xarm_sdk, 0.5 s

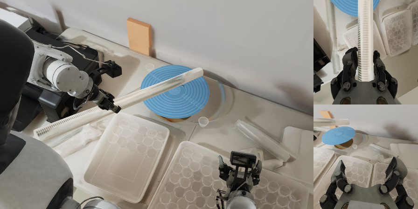R 439 -471 218, 94 24 -24, 24 -97 0, 120. L 414 -21 286, 35 -37 -86, -38 -90 23, 40. Camera -66 -405 1108, 54 25 -81, 41 -91 0
right.set_servo_cartesian([438.8, -471.4, 217.7, -179.5, -75.8, 13.5])
right.set_gripper_position(850)
left.set_servo_cartesian([414.3, -20.6, 285.6, 164.9, -26.8, -16.0])
left.set_gripper_position(283)

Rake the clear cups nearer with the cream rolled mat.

right.set_servo_cartesian([438.9, -471.4, 217.7, -179.6, -75.8, 13.7])
left.set_servo_cartesian([470.7, 98.0, 273.5, 177.6, -30.1, -12.6])
left.set_gripper_position(0)
